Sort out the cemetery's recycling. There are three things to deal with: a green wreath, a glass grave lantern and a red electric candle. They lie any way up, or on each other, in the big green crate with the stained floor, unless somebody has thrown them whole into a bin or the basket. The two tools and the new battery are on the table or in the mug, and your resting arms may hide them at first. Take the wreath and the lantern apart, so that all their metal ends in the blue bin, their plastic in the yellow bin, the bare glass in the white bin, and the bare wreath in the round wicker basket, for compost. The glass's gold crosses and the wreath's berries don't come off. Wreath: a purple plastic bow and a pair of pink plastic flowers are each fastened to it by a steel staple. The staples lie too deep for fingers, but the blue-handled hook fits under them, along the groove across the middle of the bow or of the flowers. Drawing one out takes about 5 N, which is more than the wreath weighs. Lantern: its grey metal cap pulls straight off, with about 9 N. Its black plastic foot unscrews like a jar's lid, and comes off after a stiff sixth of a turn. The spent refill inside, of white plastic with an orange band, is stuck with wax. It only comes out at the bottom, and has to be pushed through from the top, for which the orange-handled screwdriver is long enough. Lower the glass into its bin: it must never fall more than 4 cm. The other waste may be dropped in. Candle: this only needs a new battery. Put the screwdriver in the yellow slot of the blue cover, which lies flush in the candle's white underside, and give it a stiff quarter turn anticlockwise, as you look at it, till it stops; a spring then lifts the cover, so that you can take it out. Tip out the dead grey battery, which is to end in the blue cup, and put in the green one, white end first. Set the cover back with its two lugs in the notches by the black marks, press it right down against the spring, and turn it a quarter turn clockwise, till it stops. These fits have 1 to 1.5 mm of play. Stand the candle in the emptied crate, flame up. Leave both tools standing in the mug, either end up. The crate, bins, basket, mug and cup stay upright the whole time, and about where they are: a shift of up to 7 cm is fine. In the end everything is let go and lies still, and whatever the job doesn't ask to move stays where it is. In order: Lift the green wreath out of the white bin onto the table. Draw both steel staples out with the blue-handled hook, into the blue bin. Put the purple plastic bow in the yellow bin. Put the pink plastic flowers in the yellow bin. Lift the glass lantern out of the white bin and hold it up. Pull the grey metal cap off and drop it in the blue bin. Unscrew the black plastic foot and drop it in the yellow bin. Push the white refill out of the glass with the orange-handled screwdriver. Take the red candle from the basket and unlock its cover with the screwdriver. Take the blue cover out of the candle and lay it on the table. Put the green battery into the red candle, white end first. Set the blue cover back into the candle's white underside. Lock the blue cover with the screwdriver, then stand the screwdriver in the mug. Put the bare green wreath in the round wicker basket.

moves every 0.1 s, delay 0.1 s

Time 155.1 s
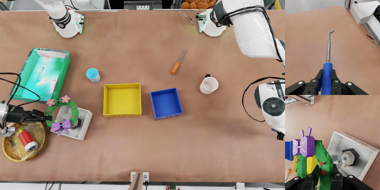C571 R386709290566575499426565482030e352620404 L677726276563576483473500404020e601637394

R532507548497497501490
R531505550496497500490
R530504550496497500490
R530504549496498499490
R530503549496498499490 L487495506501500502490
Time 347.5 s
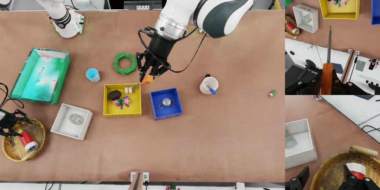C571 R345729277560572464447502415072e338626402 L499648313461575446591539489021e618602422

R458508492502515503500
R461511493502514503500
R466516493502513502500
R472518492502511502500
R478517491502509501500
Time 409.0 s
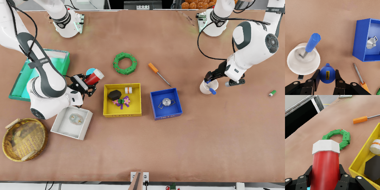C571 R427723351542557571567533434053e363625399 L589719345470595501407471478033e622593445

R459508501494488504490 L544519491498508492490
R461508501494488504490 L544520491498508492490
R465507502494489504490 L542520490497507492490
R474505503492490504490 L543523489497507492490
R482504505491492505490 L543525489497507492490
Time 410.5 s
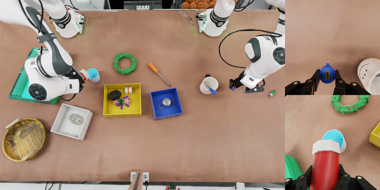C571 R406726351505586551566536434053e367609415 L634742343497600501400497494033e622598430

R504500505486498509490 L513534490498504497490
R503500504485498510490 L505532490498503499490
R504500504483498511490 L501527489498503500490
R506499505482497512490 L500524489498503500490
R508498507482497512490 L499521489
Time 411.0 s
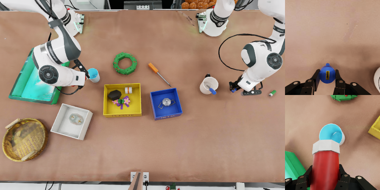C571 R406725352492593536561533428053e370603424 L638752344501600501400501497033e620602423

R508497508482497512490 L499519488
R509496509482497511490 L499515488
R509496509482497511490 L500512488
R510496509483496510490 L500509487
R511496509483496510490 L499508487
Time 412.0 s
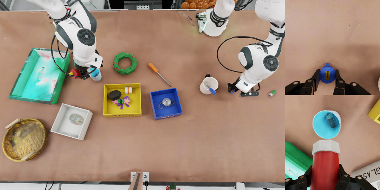C571 R409721356460592499552521417053e375597440 L638756343501600501400501498033e619604419

R511498504490496506490 L500505491
R511499505494496503490 L499505491
R509500504497496501490 L499505491
R506499502499496500490 L500505492
R505499502499496500490 L500504494
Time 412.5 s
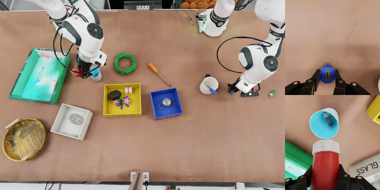C571 R410721357455589490551516415053e376597441 L638757342501600500400501498033e619604419

R506499502500496500490 L500504494
R506500502500496500490 L500503494
R506500502500496500490 L500503494
R506500502500496500490 L499503495
R506500502500496500490 L499503495
R506500502500496500490 L499503495
R506500502500497500490 L499503495
R505500502 L500503495
R503500501 L500503495
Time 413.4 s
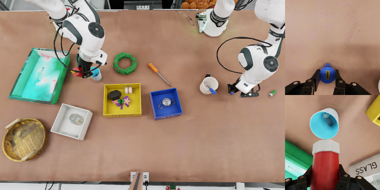C571 R411721357454588489552516416053e376597442 L638757342501600500400501498033e619605419

L500503497
L500502497
L500501498
L500501498
L500501498
L500501498
L500501498
hold
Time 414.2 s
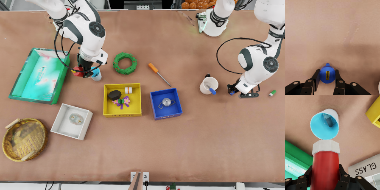C571 R411721358454588489553516417053e376596442 L638757341500600500400500499033e619605418

hold
hold
hold
hold
R500487500 L501501501500500500518
R499475500 L501501501500500500518
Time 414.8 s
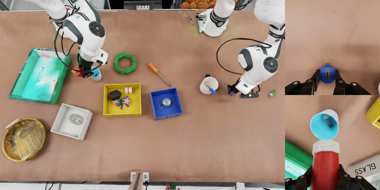C571 R412721358455588488553516417053e376596442 L638757341500600500400500499033e619605418

R506469493502501495490 L501489501500500500518
R512467488505503492490 L500477501500500500514
R520477481509506487490 L507464500500502501500
R525488475512508484490 L514452501501505501500
R522498476512507485490 L515452504501506501500
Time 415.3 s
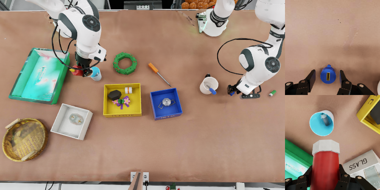C571 R415711354462592489555513417053e374595446 L639755339500600499400500500051e620605419

R524506476512507485490 L524455505501509502494
R528511476513507485490 L531461506501512503494
R531512477513507485490 L537467507501514503494
R534511476513507483490 L543473507501516503500
R535511478514507482490 L545477506500517503500
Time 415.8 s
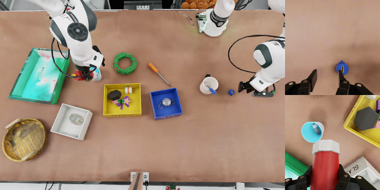C571 R422709347478597499553511416053e374597439 L649743337497600498401497513045e625601425

R534510480514507483490 L542480506500516504500
R534509482514507483490 L541483506499516504500
R535508485514507482490 L541486506498516505500
R536508488514507482490 L540489506498516505500
R536507491514507482490 L542492506498516505500
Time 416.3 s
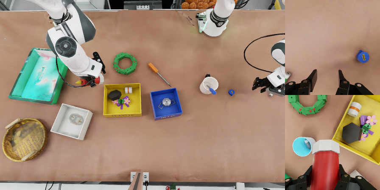C571 R431711342497599510550510414053e375601430 L667738337493600496406494534045e630601425

R538507492515506481490 L544495506497516504500
R538506494515506481490 L543498505497516503500
R539506494515506481490 L543500506497516503500
R540505494515506480490 L542501507496516504500
R539505494515506481490 L540501506496516504500
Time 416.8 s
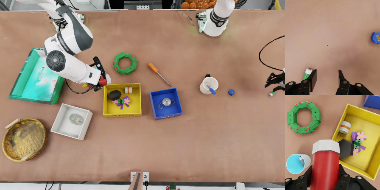C571 R441712340517596521546510412053e374604424 L684737340488599492416494553045e636602424

R540504494515506480490 L541501508495516503500
R540503493515506480490 L542500508495516503500
R540503493515506480490 L540499509494515503500
R544502492516507477490 L539502509494515503500
R548502492518507474490 L538506509493515503500
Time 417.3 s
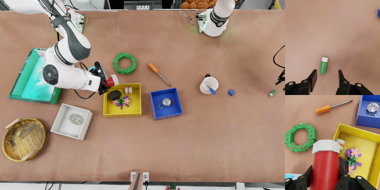C571 R452713339537588529543511411053e373609416 L702739343483598487429498570045e644605422

R551501491518508472490 L524516504496511502500
R552501489519508471490 L510525499498507502500
R553501488519508471490 L499520496500503502500
R553500488519508470490 L496512494
R554498491519508470490 L498502495
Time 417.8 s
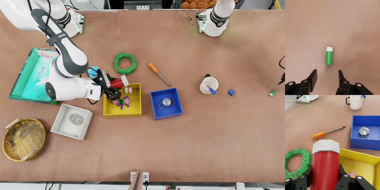C571 R468714338562569538540514409053e371617407 L709746345479597484437500578045e650609418

R553497494519508470490 L501495497
R552496498518509470490 L501493499
R551495502518509471490 L501494500
R548495504517509473490 L500494501
R543494505515509476490 L500494502
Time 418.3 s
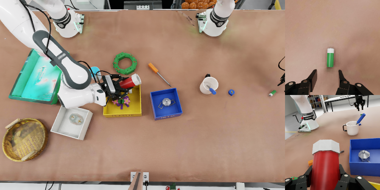C571 R484715341581540542538518409053e369627397 L709747343479597484437500578045e650611417

R536494503514508478490 L500494502
R525494499511507484490 L500494502
R520494498510507486490 L500494502
R517493496509507487490 L500494501
R517492497509506487490 L499495501
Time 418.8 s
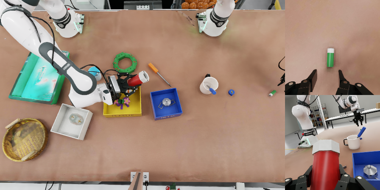C571 R494715345588522542538520410053e369635393 L709747343480597484437500578045e650611417

R515493498509506488490 L499495502
R514495498509506489490 L499495502
R513495498509506489490 L499495502
R512495498509506489490 L499495502
R512495497509506489490 L498495502
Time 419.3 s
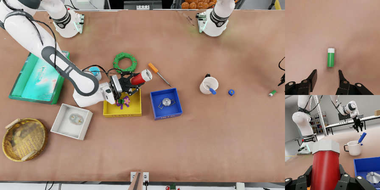C571 R499715347590514541538520410053e369638391 L709747343480597484437500578045e650611417

R509495495508505491490 L498495502
R507495494507505492490 L498496502
R505494492506505493490 L498496502
R504493491506505494490 L498496502
R504494491506505494490 L498496502
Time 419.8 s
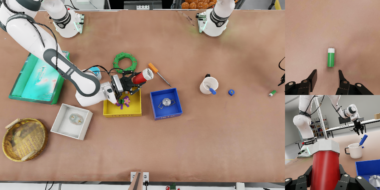C571 R500715349591510540538520410053e369640390 L709747343480597484437500578045e650611417

R504494491507505494490 L498496502
R504494491507505494490 L498496502
R504495491507505494490 L498496502
R504495492506505494490 L498496503
R504495492506505494490 L498497503
R504495492506505494490 L498498503
R504495492507504494490 L498500502
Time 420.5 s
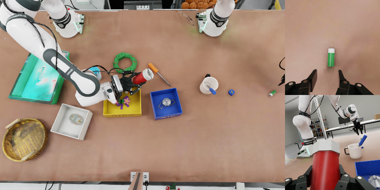C571 R500715349591510540537520409053e369640390 L709746343479596483437500578045e650610417

R503495492507504494490 L498500502
R502496493506504495490 L498501502
R502496493505503496490 L498501502
R503495494504503496490 L498501502
R503496495504503496490 L498501502
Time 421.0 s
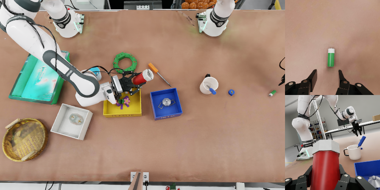C571 R501714348592507539536522409053e368641390 L709746343479596483437500578045e650610417

R503496495504503496490 L498501502
R503496495504503496490 L498501502
R502497495504503496490 L499501502
R502497495504502496490 L499501502
R502498495503502497490 L499500502
R501498496503502497490 L499500502
R502497496502502498490 L499500502
R502497496502502498490 L499500502
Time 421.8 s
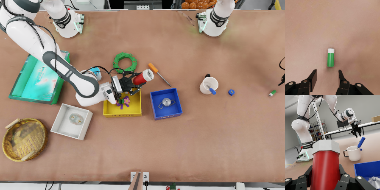C571 R501714348592506538536522409053e368641390 L709746344479596484437500578045e650610417

R502498496502501498490 L499500502
R501498496502501498490 L499500502
R501498496502501498490
R501498496502501498490 L499503501
R501498496502501498490 L499505500500501499500
R501498496502501498490 L499507499
R501498496502501498490 L500509498
R501498497502501498490 L500511497
R501499498 L501512496
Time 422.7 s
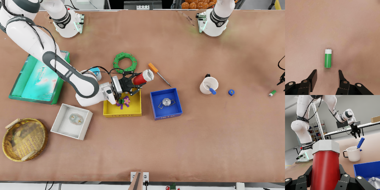C571 R501714347593505537535523409053e367641389 L708747344478596484438499578045e650610417

R501499498 L502514495499502499500
R502499498 L502516494
R502498499 L503516493
R502498499 L503518493
R502498499 L503520492
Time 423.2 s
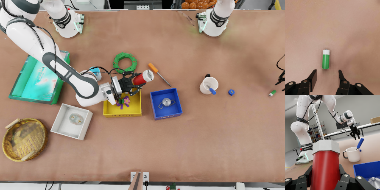C571 R501714347593504537535524409053e367642389 L706748345478596485438498578045e650610417

R501499499 L504519492
R501499498 L503520491
L503520491
L504519490
L504519490
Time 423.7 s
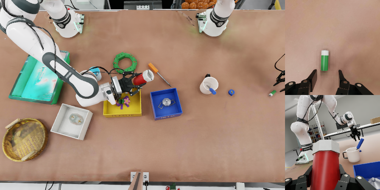C571 R501714347593503537535524409053e367642389 L706751345478597486438498579045e650612415

L504519490
L504519490
L505519490
L505520490
L505519490
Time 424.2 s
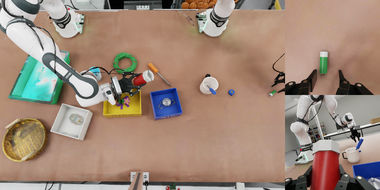C571 R501714346593503536535523409053e367642389 L705754345479597486438498579045e650613414

L506517490
L506514490
L507512490
L507510490497501499500
L507510490497501499500
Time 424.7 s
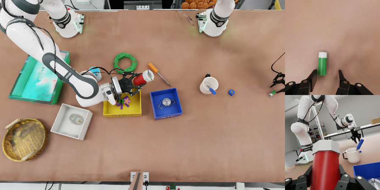C571 R501713346593503537535523409053e367643389 L704756345479597486438497579045e651614413

L507510490
L506510490
L506510490
L506510490
L506510490
L506510492
L506508493
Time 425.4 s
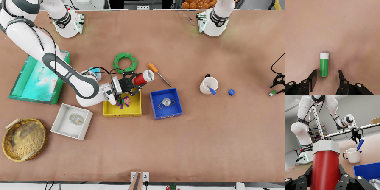C571 R501713346593503537535523409053e367643389 L705757343479597485439499579045e651614413

L505505495
L504502496
L503500496
L502499496
L502499497
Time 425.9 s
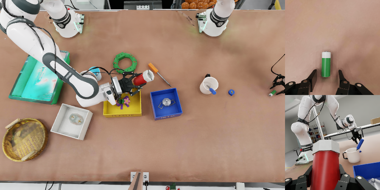C571 R501714346593503537535523409053e367643389 L706759343479597484439500579045e652616412

L501499497
L501500497
L501500497
L501500497
L502499498
L502499498
L502500498
L501500498
L501500498
L501500498500500500460
L501500498500500500460
L501500498500500500460
L501500499500500500470
L501500499500500500482
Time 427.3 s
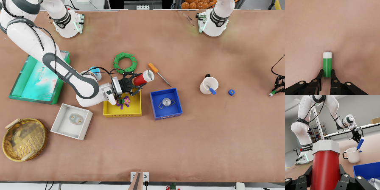C571 R501714346593503537535523409053e367643389 L706759342480597484439500579017e652616412

L500500499500500500482
L500500499500500500482
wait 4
L500488500
L500475500
L495459501501501500490
L489445504
L474446509504504500490
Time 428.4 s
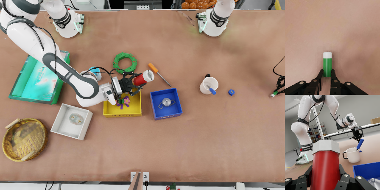C571 R501714346593503537535523409053e367643389 L707755340480596483440502580017e651615413

L461452512505506499490
L454465516506506499490
L449474519506507498490
L447479521507508498490
L448479522507508497490
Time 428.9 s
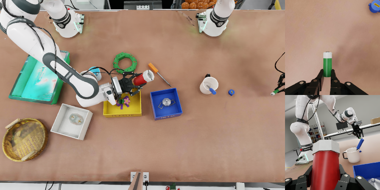C571 R501714346593503537535523409053e367643389 L695742338480597487447500585017e645607419

L448478522506508497490
L448477522506508496490
L449477522505507496490
L449476522505507496490
L449477521504507496490
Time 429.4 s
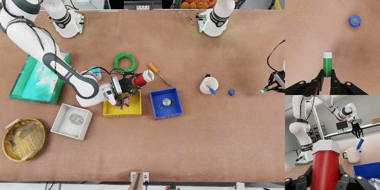C571 R501714346593503537535523409053e367643389 L678737339483598495458498591017e637602425

L450477521504508495490
L449478521504508495490
L449478520503507494490
L450478520503507494490
L451478521503507494490
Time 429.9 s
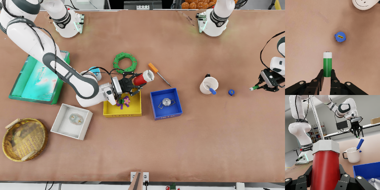C571 R501714346593503537535523409053e367643389 L660731340488599499468497595017e632597433

L451478521502507494490
L453479521502507493490
L453479520502507493490
L454479520502507493490
L456479520501507493490
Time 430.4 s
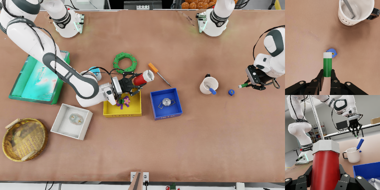C571 R501714346593503537535523409053e367643389 L642725341495600501478497598017e628595440

L457479520501507492490
L457479520500507492490
L458479519500506492490
L459479519499506492490
L460479518499506491490
